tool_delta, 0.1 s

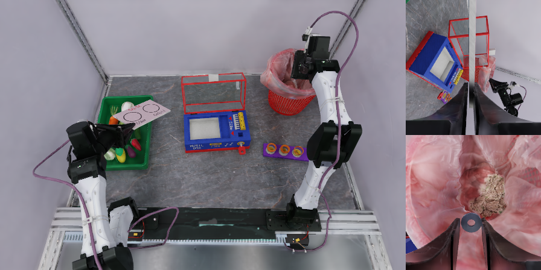R 359 709 680, 7 66 75, 99 2 -11, 26. L -267 680 425, 23 42 88, 11 -91 40, 6. Camera 949, -2 87 49, 100 3 0

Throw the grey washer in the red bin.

R530502496500512498493 L500500500500500500494
